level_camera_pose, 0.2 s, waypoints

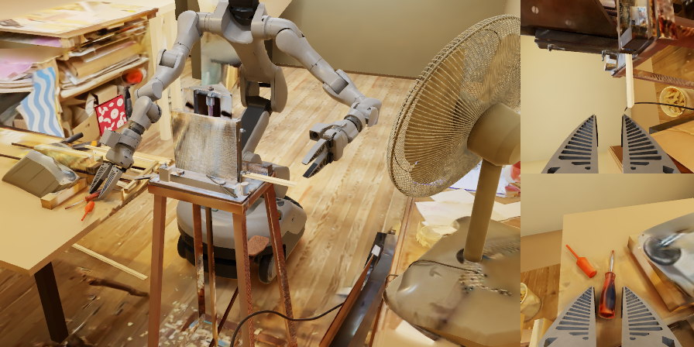R -548 818 1456, -46 69 -57, -77 1 64, 46. L 142 664 1335, -61 23 -76, 11 97 21, 43. Base. Camera 825, 0 46 89, 100 0 0
R363705614454569443423501564046 L536666584439523424511597521043 B500500500

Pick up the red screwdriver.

R363704614454569443423501564031 L536666584439523424511597521045
